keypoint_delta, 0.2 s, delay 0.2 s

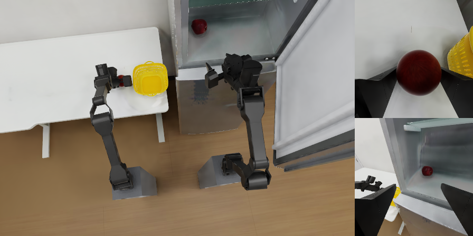R 154 745 484, -45 29 85, 89 2 46, 86. L -328 1183 629, 21 81 54, 97 -24 -2, 66. Camera 1224, 0 95 32, 100 0 0

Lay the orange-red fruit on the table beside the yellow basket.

R500500500 L501509499494502500503500498
